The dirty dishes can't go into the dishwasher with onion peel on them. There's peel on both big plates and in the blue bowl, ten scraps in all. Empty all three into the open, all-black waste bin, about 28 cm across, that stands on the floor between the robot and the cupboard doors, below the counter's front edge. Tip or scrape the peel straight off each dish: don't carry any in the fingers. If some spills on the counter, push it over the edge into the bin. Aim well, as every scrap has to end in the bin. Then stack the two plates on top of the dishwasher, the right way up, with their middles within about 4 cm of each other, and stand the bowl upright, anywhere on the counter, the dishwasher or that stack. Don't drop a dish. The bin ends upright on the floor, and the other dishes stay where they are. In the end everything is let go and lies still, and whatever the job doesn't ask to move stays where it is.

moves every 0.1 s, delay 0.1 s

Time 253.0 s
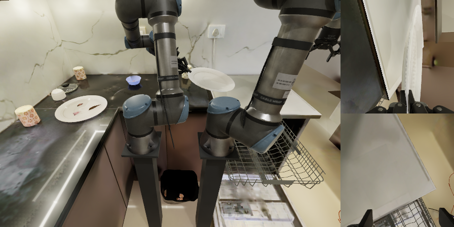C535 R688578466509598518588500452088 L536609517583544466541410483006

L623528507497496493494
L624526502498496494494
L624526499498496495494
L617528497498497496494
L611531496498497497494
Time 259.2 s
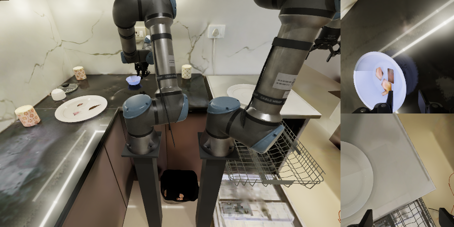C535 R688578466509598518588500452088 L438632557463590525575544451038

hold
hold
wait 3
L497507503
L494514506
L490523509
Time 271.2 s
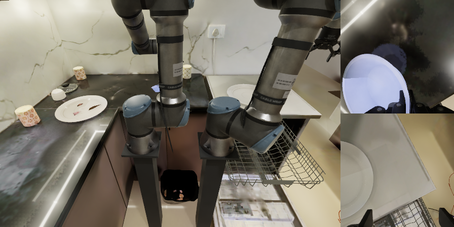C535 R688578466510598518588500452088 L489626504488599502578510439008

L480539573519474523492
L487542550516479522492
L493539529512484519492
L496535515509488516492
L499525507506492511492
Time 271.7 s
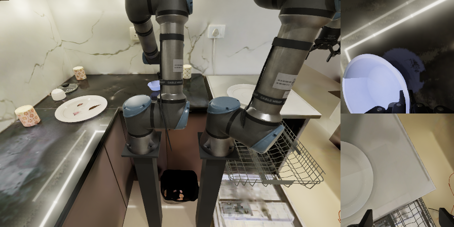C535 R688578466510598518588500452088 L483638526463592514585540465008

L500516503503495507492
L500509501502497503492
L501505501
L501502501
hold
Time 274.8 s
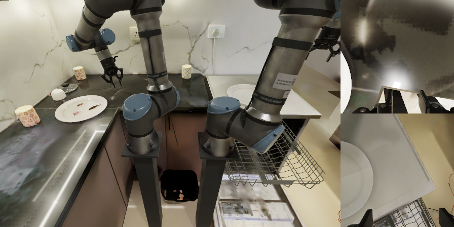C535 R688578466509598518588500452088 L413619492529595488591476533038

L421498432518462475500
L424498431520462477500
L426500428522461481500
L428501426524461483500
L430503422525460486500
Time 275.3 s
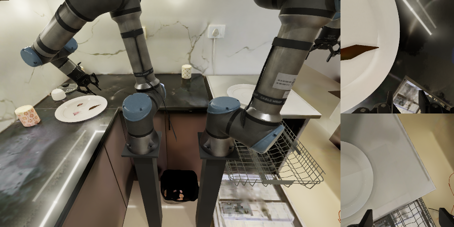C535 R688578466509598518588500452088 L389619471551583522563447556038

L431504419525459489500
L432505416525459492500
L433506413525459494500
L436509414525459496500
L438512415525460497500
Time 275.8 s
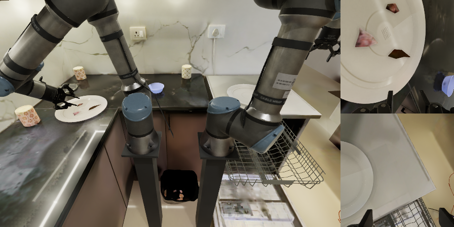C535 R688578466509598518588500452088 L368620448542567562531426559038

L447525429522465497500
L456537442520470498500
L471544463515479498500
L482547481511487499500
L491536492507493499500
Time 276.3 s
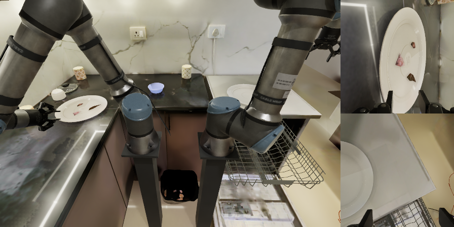C535 R688578466509598518588500452088 L352628428518549585510413548038

L497525498504496499500
L499514499
L500507500
L500504500
L501502500
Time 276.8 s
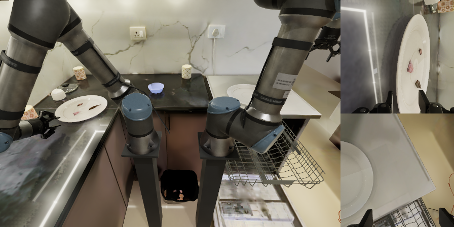C535 R688578466509598518588500452088 L351635427515546588507411545038

hold
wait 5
L501504506
L502509513
L503514520
L505518526
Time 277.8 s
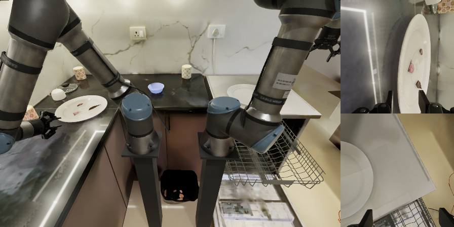C535 R688578466509598518588500452088 L351636428514545588507411545038

L505517528
L505514529
L505510527
L505507526
L504504523
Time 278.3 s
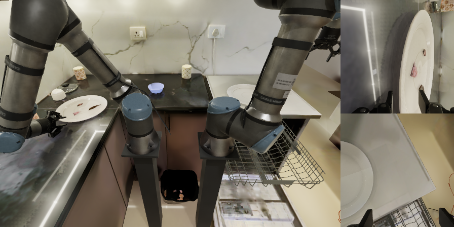C535 R688578466509598518588500452088 L352641435514545588507411545038

L504503521
L503502515
L502501510
L501501506
L501501504
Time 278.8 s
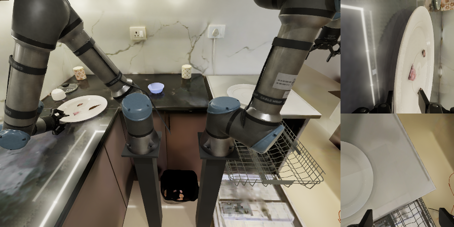C535 R688578466509598518588500452088 L353642441514545588507411545038

L500500502
hold
hold
L500500500500501500462
L500500500500501500462
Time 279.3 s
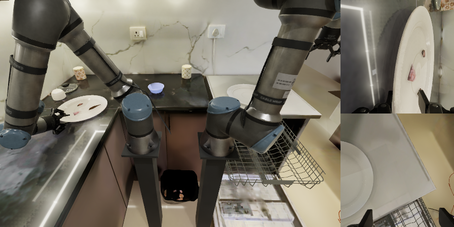C535 R688578466509598518588500452088 L353642442514545588507411545038

L500499500500501500462
hold
L500498499500500501478
L500498499500500500492
L500494499503500500492
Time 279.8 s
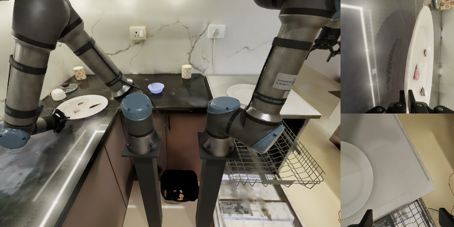C535 R688578466509598518588500452088 L353642442515545588507411544008

L500490499506500499492
L499483499511500498492
L499477500515499498493
L499469500518499497493
L499462500520499497494
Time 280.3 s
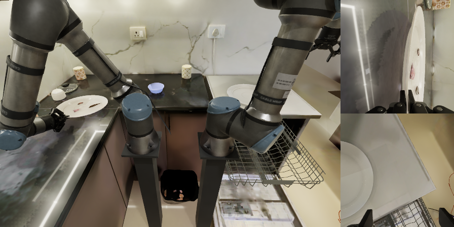C535 R688578466509598518588500452088 L354638442516538591506407537006

L499468500515499498494
L499477499511499498494
L499486499506499499494
L499493499503499499494
L499497499
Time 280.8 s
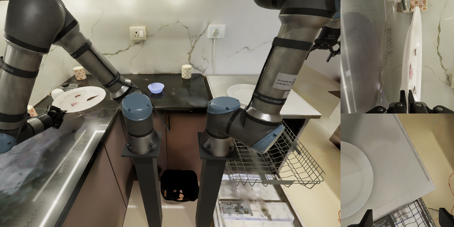C535 R688578466509598518588500452088 L354630442516524596504403524006

hold
hold
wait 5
L508499505500505501494
L517497510499509501494
L531495517499516501494
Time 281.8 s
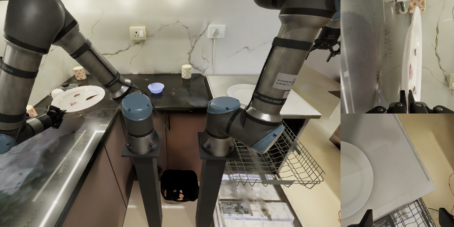C535 R688578466509598518588500452088 L354629442516523596504403523006

L542492523498522502494
L554489529498528502494
L563488534497533503494
L569487537497537503494
L573487538497540503494
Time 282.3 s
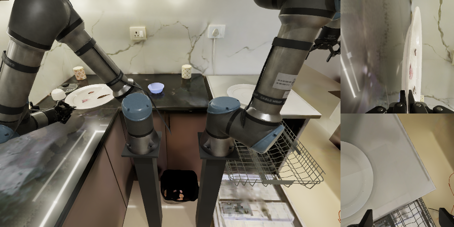C535 R688578466509598518588500452088 L367627449538526589511403523006

L573487538497542504494
L573487538497543504494
L570488537497543505494
L568489536497543505494
L565490534497543505494
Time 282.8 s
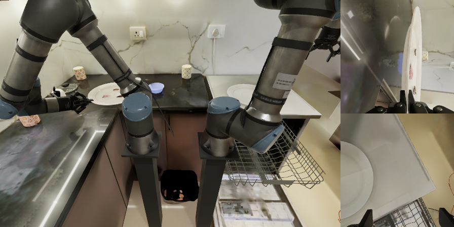C535 R688578466509598518588500452088 L388624461570530565523405519006

L562491533497543506494
L557493531497543506494
L553494530498543507494
L547496527498543507494
L542498526499543507494
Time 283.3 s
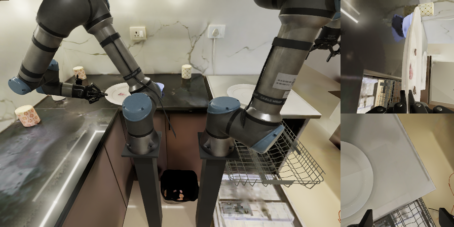C535 R688578466509598518588500452088 L406622471589537527536407509006

L538500524499542508494
L535501523499542508494
L531501521500539507494
L528501519500536507494
L523501516500531506494
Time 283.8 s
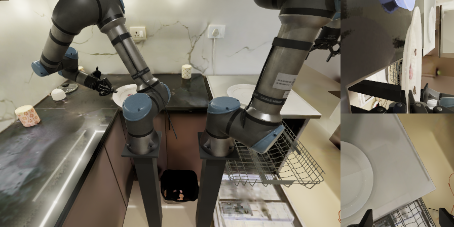C535 R688578466510598518588500452088 L418622478589544488543410492006

L519500513500526505494
L515495509501518506494
L511489505502511507494
L509486501502506508494
L506484500503503508494
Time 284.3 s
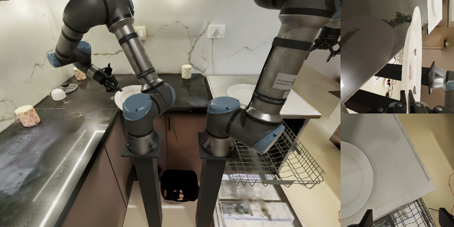C535 R688578466510598518588500452088 L423621482580550467546413481006

L506485498503502507494
L506486498503501507494
L506487497503501506494
L506487497503501506494
L506487497503501506494
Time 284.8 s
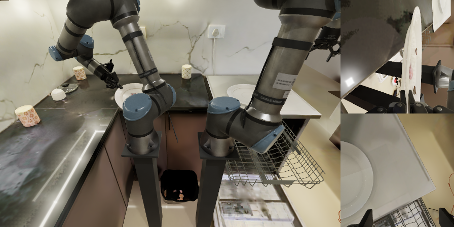C535 R688578466510598518588500452088 L425617481576557468552418478006

L506487497502501506494
L506487497502500506494
L506488497502500506494
L507488497503500506494
L507488497503500507494
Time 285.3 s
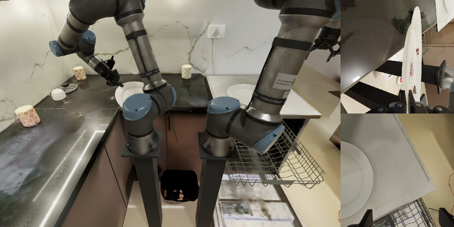C535 R688578466510598518588500452088 L426614481572562469557422475006

L507488497503501507494
L507488496503501507494
L508488496502501506494
L508487496503500506494
L509487496503500507494
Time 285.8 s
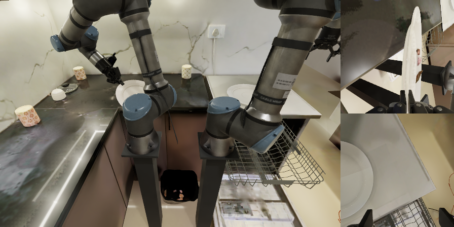C535 R688578466510598518588500452088 L428610480568568471562426473006

L509486496503500507494
L511485495503500508494
L511483495503501509494
L513482494504501509494
L514480493504501510494
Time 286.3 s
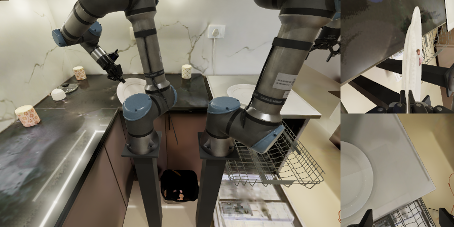C535 R688578466510598518588500452088 L431606479562574473568432471006

L517479492505500511494
L519478491505500512494
L521477490506500513494
L523476490506500514494
L525474489506501515494
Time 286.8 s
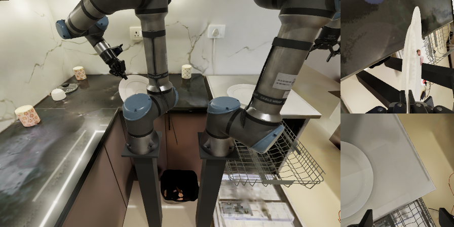C535 R688578466510598518588500452088 L436600477553582477575442468006

L528473488507501516494
L530472487507501517494
L531471486507500517494
L533472485507500517494
L534472484507500517494
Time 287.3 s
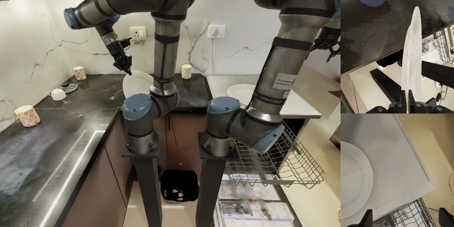C535 R688578466510598518588500452088 L444592473539591483583458464006

L535474484508500517494
L536474483508500517494
L536476483508500517494
L536478484507500517494
L527484487505501513494
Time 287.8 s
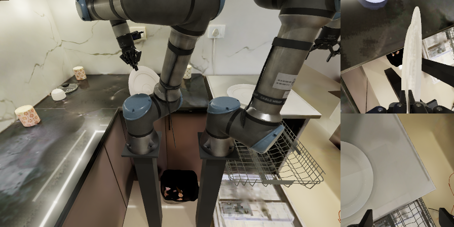C535 R688578466510598518588500452088 L454584469522597491589476462006

L518490491503501508494
L510494495502501505494
L505497497
L502499498
hold
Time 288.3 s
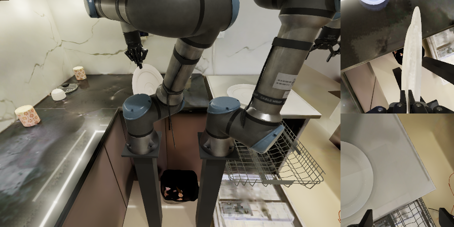C535 R688578466510598518588500452088 L460580466513599494591486461006

hold
hold
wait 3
L506504510498500495494
L512508518496500491494
L522515534493499483494
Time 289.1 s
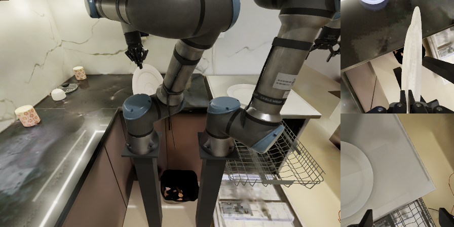C535 R688578466510598518588500452088 L460581466513599494591485460006

L531520547490499477494
L541527562487499470494
L549533574485500464494
L559537582483500460494
L566540586482499458494
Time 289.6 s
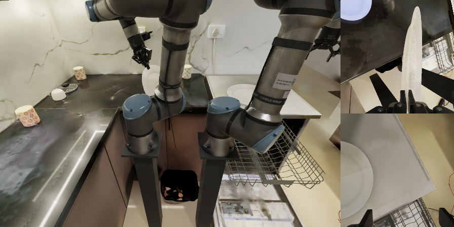C535 R688578466510598518588500452088 L470588481538591484583459463006

L577541584482499459494
L584541581482499460494
L594539573484498464494
L601538566485498467494
L609535554488498472494
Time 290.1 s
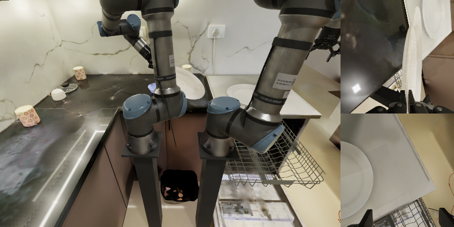C535 R688578466510598518588500452088 L493599505571564470558423474006

L614532545490498476494
L619529532492497481494
L622526523494497486494
L624523514495497490494
L625521507497497493494
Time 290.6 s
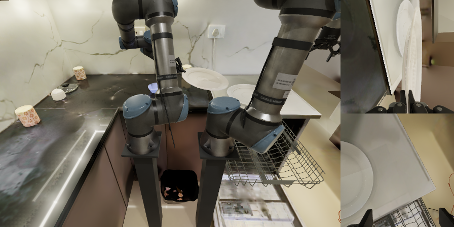C535 R688578466510598518588500452088 L527609518584542466538409484006

L626520502497497495494
L627519498498497496494
L627518497498497496494
L627518496498497496494
L620521495499497497494
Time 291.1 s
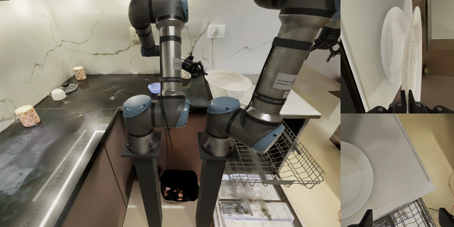C535 R688578466510598518588500452088 L564615520587537468534407487006

L614525494499497497494
L595533494499498498494
L578540493
L555545495
L537548496
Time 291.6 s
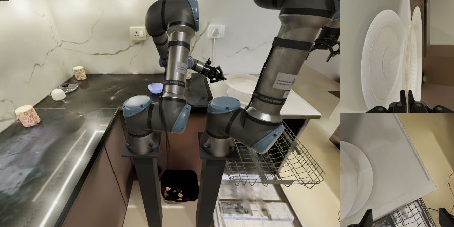C535 R688578466510598518588500452088 L596624519589535470533406489006

L523545497500500500494
L515541497
L509530498
L505519499
L503511500
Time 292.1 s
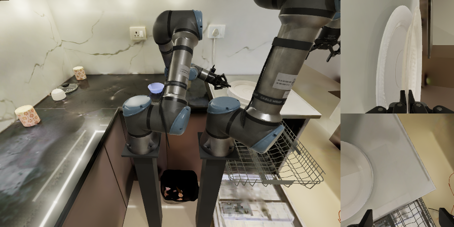C535 R688578466510598518588500452088 L603637517589535470533406489006

L502505500
L501502501
hold
hold
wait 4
L502499499501500505531
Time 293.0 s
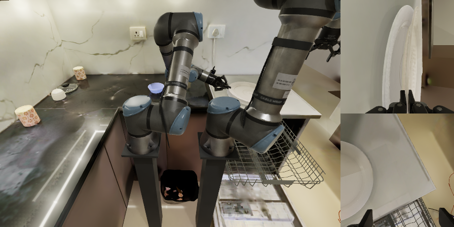C535 R688578466510598518588500452088 L604639518589535470533406489006

L503499498503500509531
L505499498505500516531
L506497498507500520531
L505499499509500525518
L504500500510500527500
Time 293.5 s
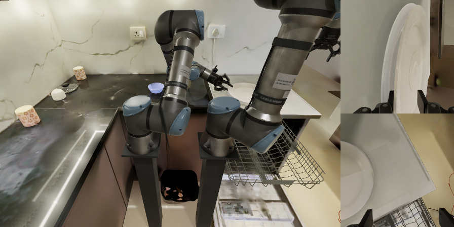C535 R688578466510598518588500452088 L605639517584545471543411486036

L502502500511499529500
L501503501511499530500
L497503502511499528500
L493502503510500527500
L484499506508500523500
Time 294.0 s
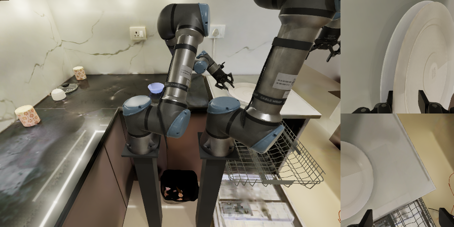C535 R688578466510598518588500452088 L606641517567570477567429478037

L476496509507500520500
L470479511506500516500
L465462512505500512500
L461445513504500509500
L457433515503500507500
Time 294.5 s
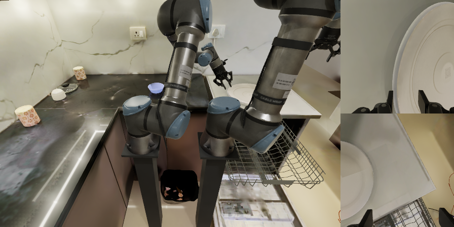C535 R688578466510598518588500452088 L599637519552584482579445474037

L459433514502500505500
L463438513501500503500
L473455509
L482470506
L489483503
